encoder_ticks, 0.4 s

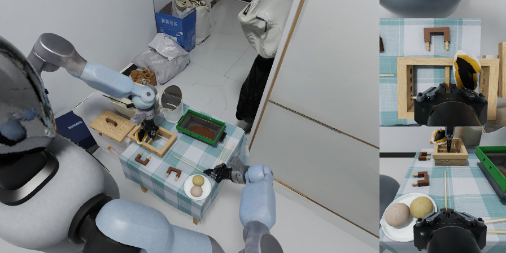R joints -23 41 -26 67 24 9 -65, 453 -174 8, 0 77 -64, 100 0 0, 4. L joints -36 -62 101 -86 17 -27 46, 473 144 25, 0 1 -100, 1 100 1, 10. Camera -26 -387 1001, 53 33 -78, 52 -86 0
1781,2516,1749,2815,2320,2156,1311,4,1642,1342,3192,1073,2238,1740,2568,10

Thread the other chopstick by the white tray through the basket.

1782,2503,1753,2836,2325,2143,1309,0,1642,1342,3192,1073,2238,1740,2568,0
